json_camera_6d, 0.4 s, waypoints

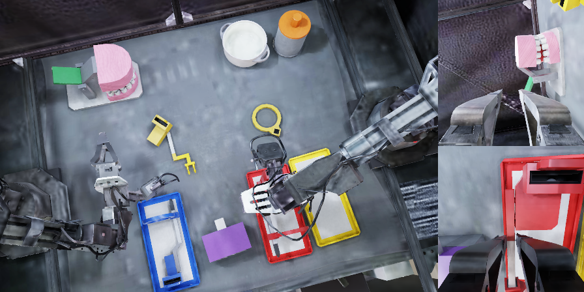R 107 135 814, -14 27 95, 97 -16 19, 8. L -250 -14 768, -14 -95 29, -17 31 93, 21. Camera 887, -1 -24 -97
{"right": {"position": [0.107, 0.135, 0.814], "rotation": [-0.204, -0.949, 0.240, 0.968, -0.159, 0.191], "gripper": 0.008}, "left": {"position": [-0.250, -0.014, 0.768], "rotation": [0.975, -0.084, 0.208, -0.173, 0.311, 0.935], "gripper": 0.021}}

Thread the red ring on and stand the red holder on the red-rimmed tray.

{"right": {"position": [0.112, 0.136, 0.827], "rotation": [-0.201, -0.954, 0.223, 0.973, -0.168, 0.158], "gripper": 0.000}, "left": {"position": [-0.250, -0.014, 0.768], "rotation": [0.975, -0.084, 0.207, -0.172, 0.311, 0.935], "gripper": 0.021}}
